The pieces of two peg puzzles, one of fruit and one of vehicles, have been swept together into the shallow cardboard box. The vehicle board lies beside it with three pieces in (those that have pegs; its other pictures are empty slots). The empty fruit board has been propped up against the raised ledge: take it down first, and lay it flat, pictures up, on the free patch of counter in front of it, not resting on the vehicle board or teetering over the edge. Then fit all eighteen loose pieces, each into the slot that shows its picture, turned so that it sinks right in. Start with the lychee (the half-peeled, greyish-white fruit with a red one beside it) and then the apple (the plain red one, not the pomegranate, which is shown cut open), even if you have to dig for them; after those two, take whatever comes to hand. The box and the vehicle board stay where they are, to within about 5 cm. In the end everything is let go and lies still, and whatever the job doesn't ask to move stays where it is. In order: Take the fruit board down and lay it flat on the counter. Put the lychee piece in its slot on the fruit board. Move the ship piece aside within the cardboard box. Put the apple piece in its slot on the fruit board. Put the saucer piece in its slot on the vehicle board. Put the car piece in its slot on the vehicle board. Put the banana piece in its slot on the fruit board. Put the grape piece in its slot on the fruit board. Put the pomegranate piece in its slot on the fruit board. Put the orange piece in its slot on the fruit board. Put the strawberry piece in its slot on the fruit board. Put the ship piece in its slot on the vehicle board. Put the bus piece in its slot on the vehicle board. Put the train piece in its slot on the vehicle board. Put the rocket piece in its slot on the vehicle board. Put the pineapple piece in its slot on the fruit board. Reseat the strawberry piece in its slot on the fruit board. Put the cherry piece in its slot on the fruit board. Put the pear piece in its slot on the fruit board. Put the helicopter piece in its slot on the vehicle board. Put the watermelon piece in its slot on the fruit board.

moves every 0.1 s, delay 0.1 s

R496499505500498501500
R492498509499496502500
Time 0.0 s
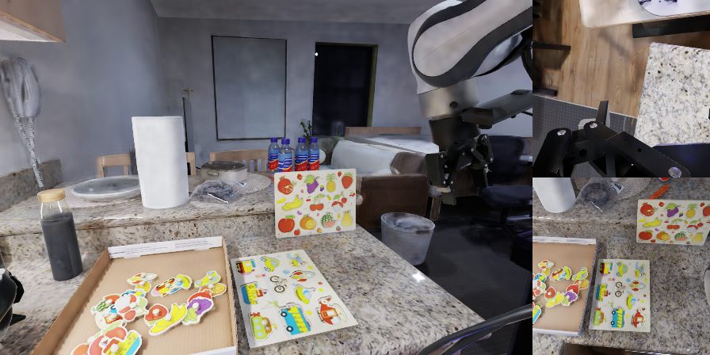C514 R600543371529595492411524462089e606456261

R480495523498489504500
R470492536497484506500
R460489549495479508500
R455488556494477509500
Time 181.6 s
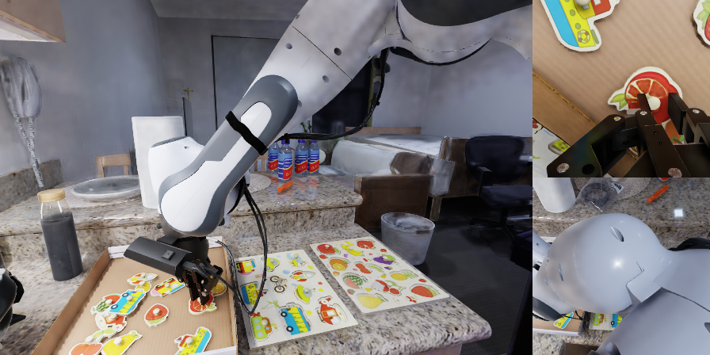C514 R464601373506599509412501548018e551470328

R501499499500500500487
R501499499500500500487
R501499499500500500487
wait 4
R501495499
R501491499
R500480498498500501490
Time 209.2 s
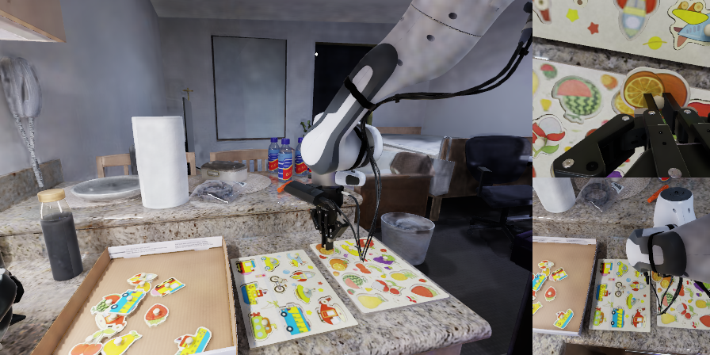C514 R544590410503600498461503592012e582455324

R526527499502521500490
R514526497501513499490
R507523495501508499490
R503514496501505500490
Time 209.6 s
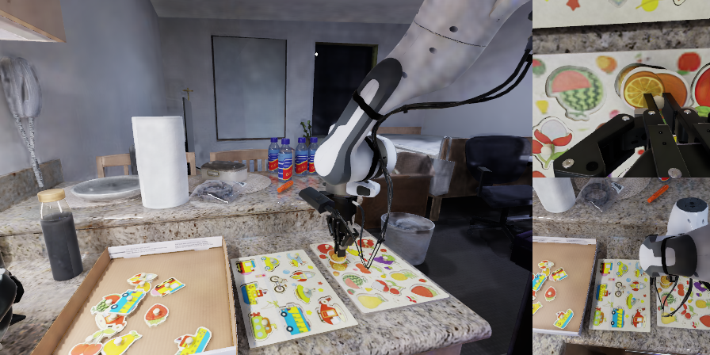C514 R552596411502600499478502598012e582456326

R503507496501504500490
R503502496501503500490
R503500496501503500490
R503499495501503500490
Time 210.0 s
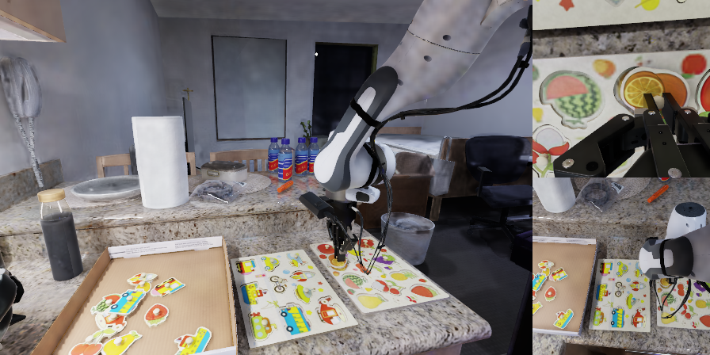C514 R552599411502600499479501598012e582457328

R503499495500503500490
R503499495
R503499496
R501498497
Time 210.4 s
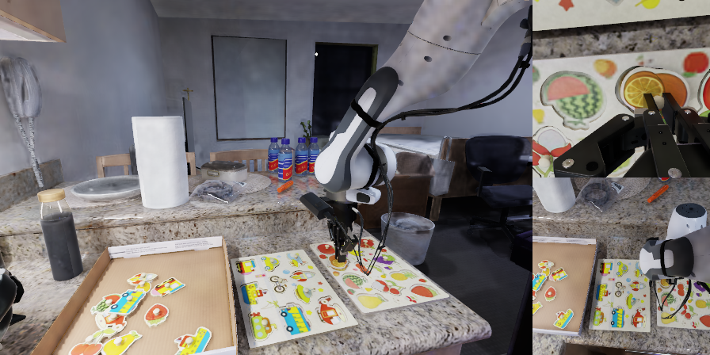C514 R553600411502600499481502598012e582457328

R500497497
R499497498
R499497499
hold
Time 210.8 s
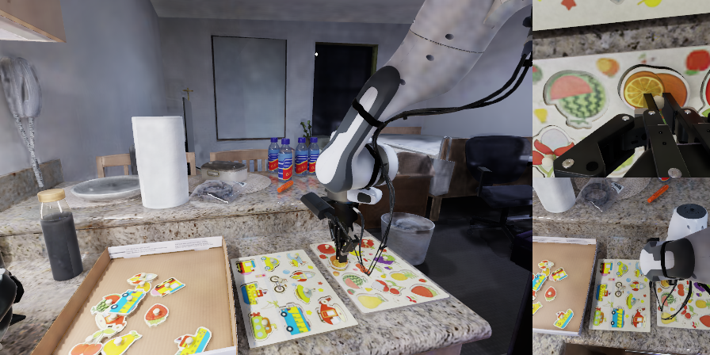C514 R553599410502600499482501598012e582456328

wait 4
R500502499
R501502499
R501502499
hold
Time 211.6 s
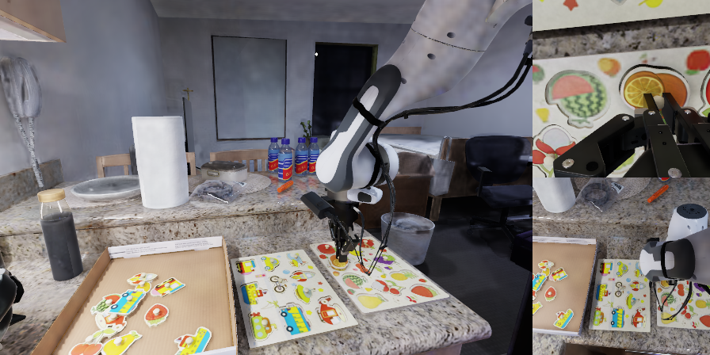C514 R553599410502600499482501598012e582456327

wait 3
R500504501
R500507501
R499508501
R499507502
R499506503
R499505503
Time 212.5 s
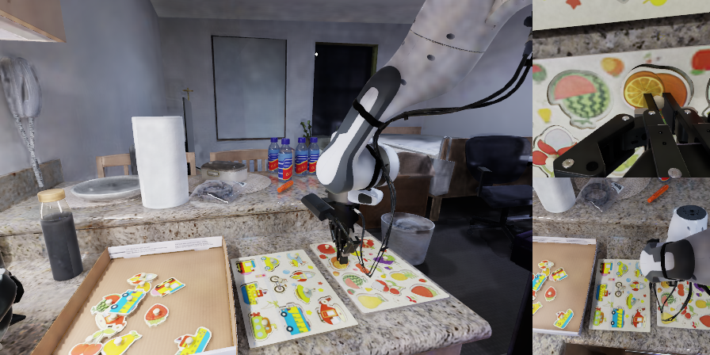C514 R553600409502600498482502598012e582456328

R499504503
R498504504
R499504503
R499503503
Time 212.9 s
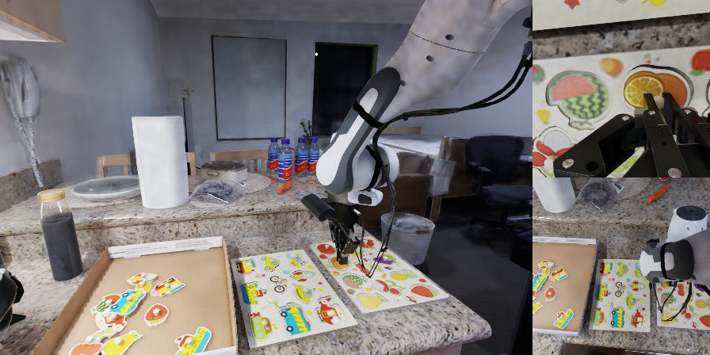C514 R553600409502600499482502598012e582456328

R499503502
R499503502
R499503502
R499503502
R499503501
R499503501
hold
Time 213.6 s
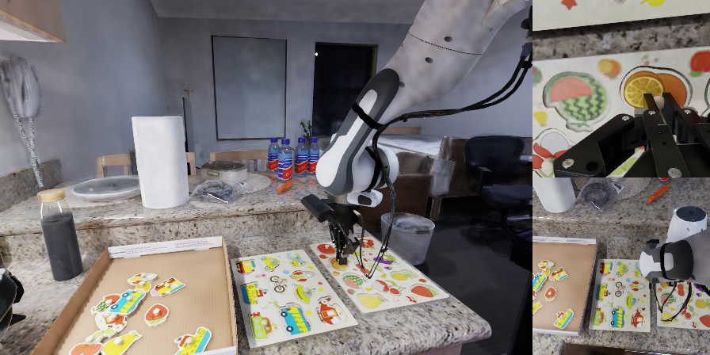C514 R553601410502600499482501598012e582457328

hold
hold
R500500500500499500515
R500500500500499500515
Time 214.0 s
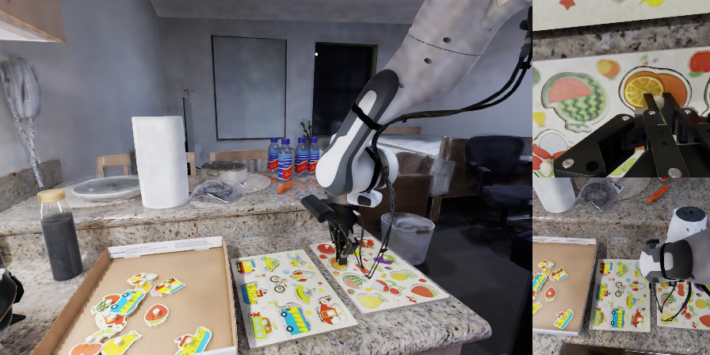C514 R553601410502600499482501598012e581457329

R500500500500499500515
R500500500500500500506
hold
hold
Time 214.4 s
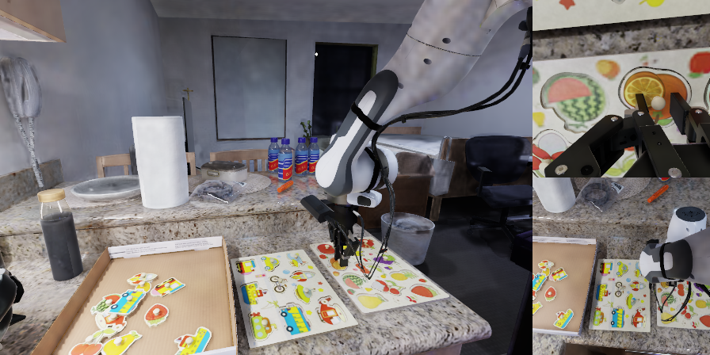C514 R553601410502600499481501598027e581457329

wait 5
R500492500
R500486500
R496474498500499500500
R493462495500498500500
R476456486499493500500
R461453478499489500500
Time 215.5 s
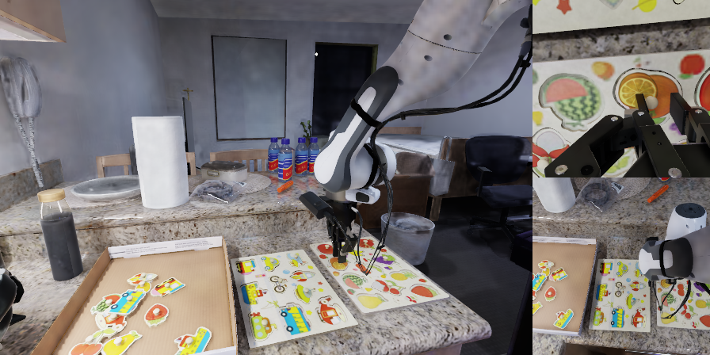C514 R551598411502600500480500598027e581456327

R445459470499484499500
R437467465499481499500
R434476464499479499500
R435482465499479498500
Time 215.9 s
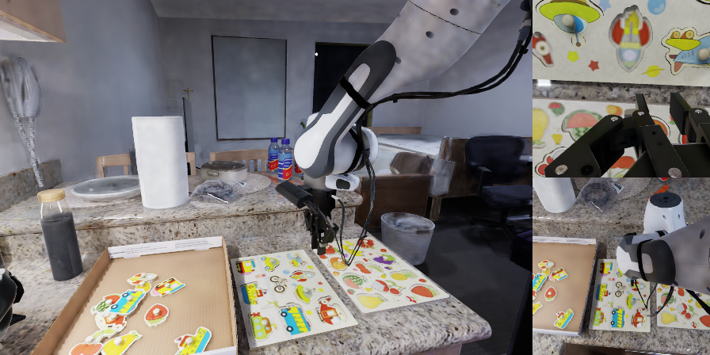C514 R532589404500600500466500594027e580454321

R436486468499478498500
R436489471500478498500
R435493473500478497500
R435496475500478497500
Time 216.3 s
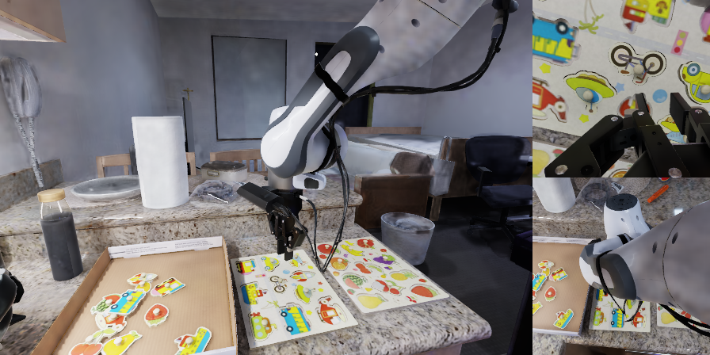C514 R510586393499600500446499584027e575455320

R434498476500478497500
R433498477500478497500
R432498478500478496500
R431498478501478496500
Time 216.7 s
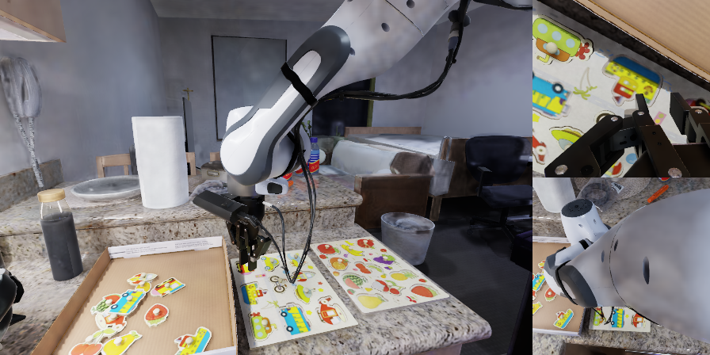C514 R487587383498600499429499570027e568458322

R430498479501478497500
R430498480501478497500
R434497482501479497500
R437497485502481497500
